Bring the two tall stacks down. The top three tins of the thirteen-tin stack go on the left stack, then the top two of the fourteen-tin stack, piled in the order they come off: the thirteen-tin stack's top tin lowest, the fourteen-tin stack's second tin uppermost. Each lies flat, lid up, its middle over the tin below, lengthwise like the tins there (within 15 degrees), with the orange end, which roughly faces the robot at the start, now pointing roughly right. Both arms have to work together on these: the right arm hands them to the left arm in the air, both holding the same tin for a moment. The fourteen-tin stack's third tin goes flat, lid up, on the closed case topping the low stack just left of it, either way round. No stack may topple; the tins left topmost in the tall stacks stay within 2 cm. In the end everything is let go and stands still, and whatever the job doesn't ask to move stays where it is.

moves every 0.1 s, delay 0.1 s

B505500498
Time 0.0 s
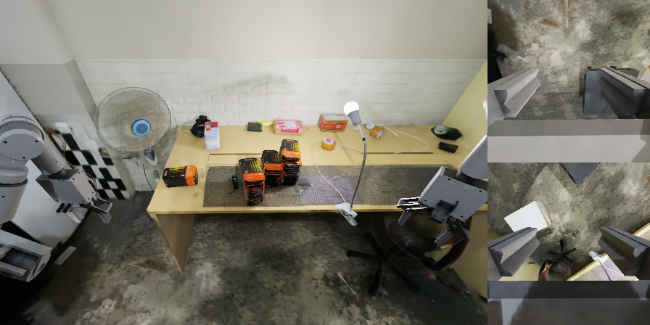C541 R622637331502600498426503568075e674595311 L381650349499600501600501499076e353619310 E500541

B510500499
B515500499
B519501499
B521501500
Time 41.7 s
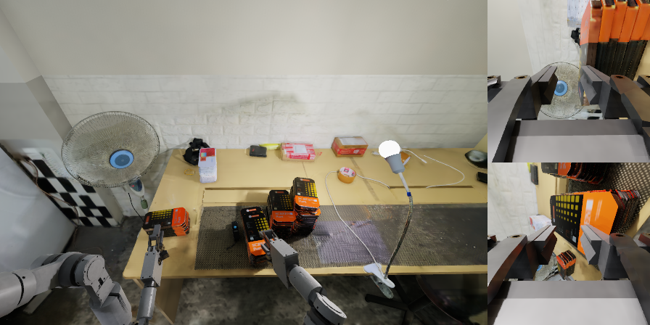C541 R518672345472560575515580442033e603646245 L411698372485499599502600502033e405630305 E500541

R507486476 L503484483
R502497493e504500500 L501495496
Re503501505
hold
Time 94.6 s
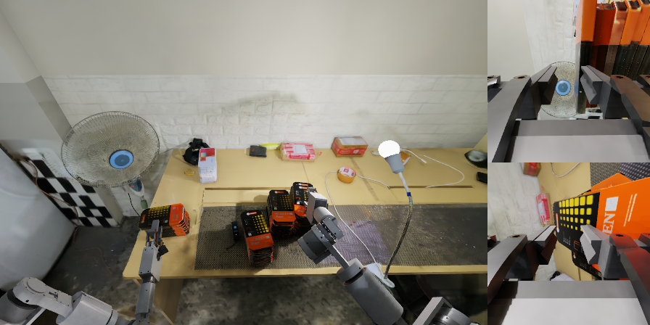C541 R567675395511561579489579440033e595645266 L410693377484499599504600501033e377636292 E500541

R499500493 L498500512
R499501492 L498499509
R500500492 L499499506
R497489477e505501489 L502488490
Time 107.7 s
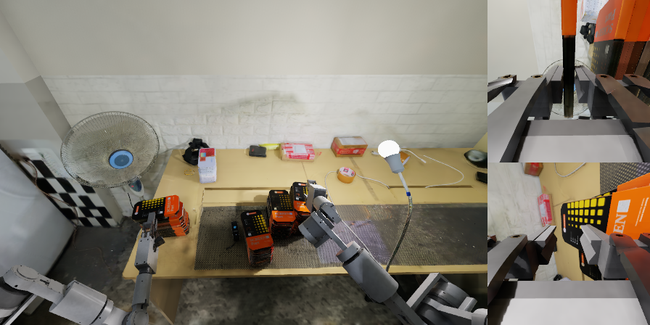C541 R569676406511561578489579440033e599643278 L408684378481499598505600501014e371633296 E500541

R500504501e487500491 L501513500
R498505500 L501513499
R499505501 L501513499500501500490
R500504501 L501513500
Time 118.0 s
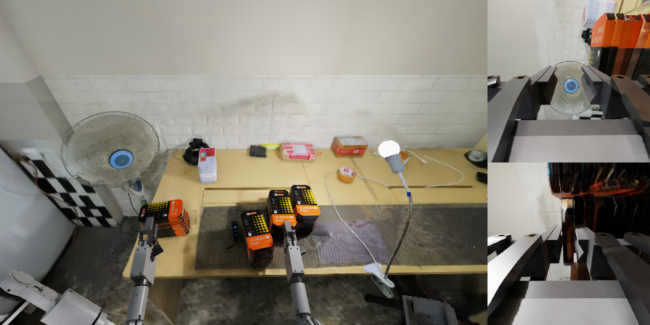C541 R544694377500502600496600498015e599646264 L411677368483499599505600502033e368633294 E500541

R500501499500501500520
R500500500500500500518
R500500500500500500505
hold
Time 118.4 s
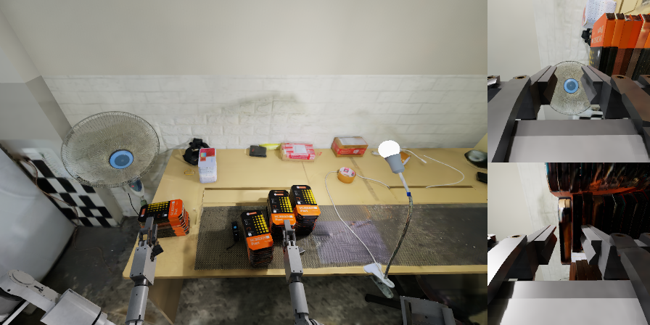C541 R544694376500503600496600497033e598646263 L411677368483499599505600502033e368633294 E500541

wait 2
R500499494
R500498489
R501498487
R501499486
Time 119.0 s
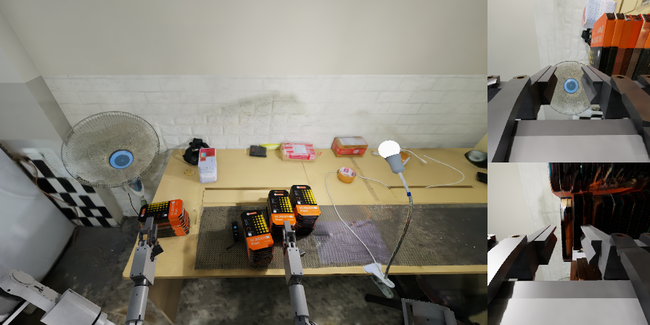C541 R543694373500503600496600497033e598646262 L411677368483499599505600502033e368633294 E500541

R501499488
R501498491
R501498492
R501498492
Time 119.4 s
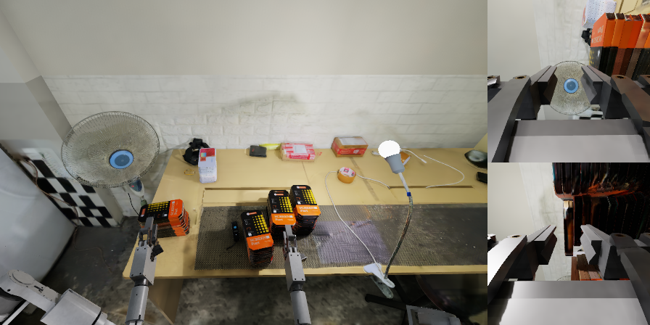C541 R544693369500503600496600497033e601647259 L411677368483499599505600502033e368633294 E500541

R502490496
R503482500
R503489507
R502498512
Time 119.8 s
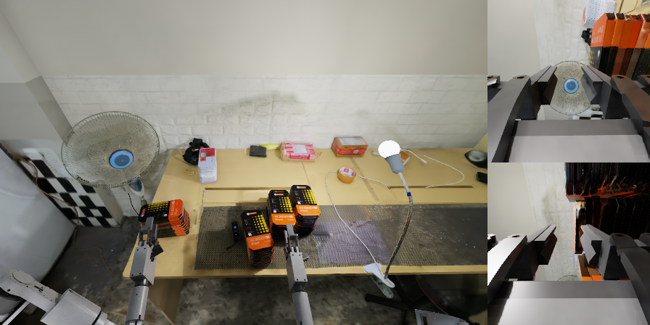C541 R544688368500502600496600498033e603647258 L411677368483499599505600502033e368633294 E500541

R500500513
R499499514
R499500514
R500500514
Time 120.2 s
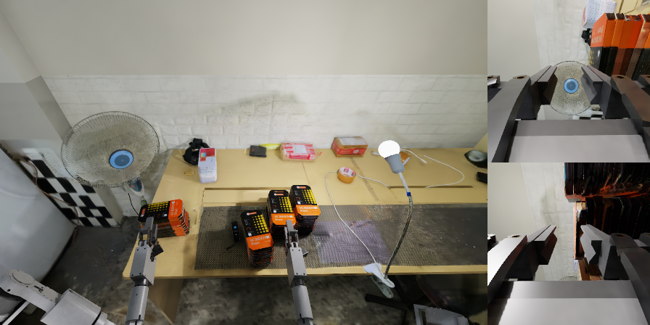C541 R545689373500503600496600497033e603647260 L411677368483499599505600502033e368633294 E500541

R500500514
R500501514
R499500511
R499499507
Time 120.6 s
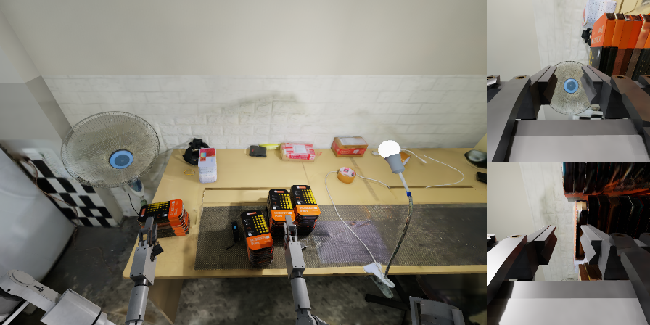C541 R545689379500503600496600497033e603647263 L411677368483499599505600502033e368633294 E500541

R500489489
R501478473
R502474467
R503474467
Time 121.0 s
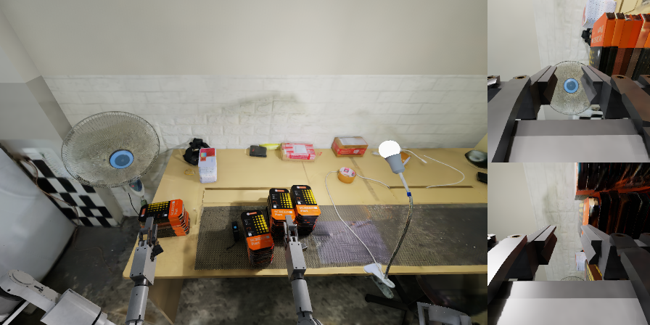C541 R544681371500503600496600497033e606647259 L411677368483499599505600502033e368633294 E500541

R502486481
R501498494
hold
hold
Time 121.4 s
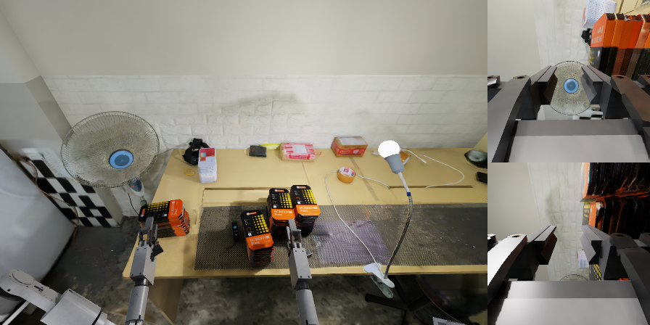C541 R544678366500503600496600497033e609647253 L411677368483499599505600502033e368633294 E500541

hold
hold
hold
hold
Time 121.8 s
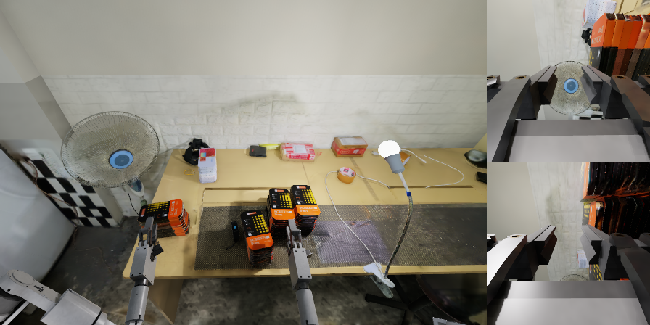C541 R544678366500503600496600497033e609647253 L411677368483499599505600502033e368633294 E500541

hold
hold
hold
hold
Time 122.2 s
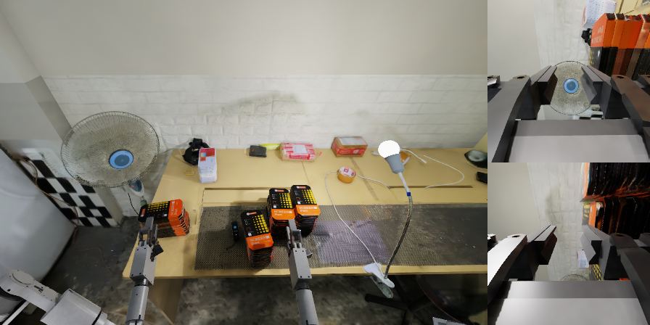C541 R544678366500503600496600497033e609647253 L411677368483499599505600502033e368633294 E500541

hold
hold
hold
hold
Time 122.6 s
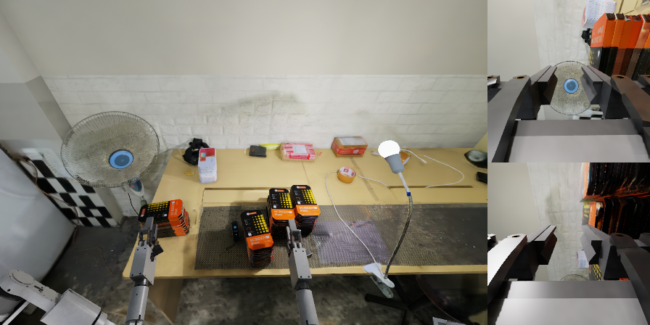C541 R544678366500503600496600497033e609647253 L411677368483499599505600502033e368633294 E500541

done
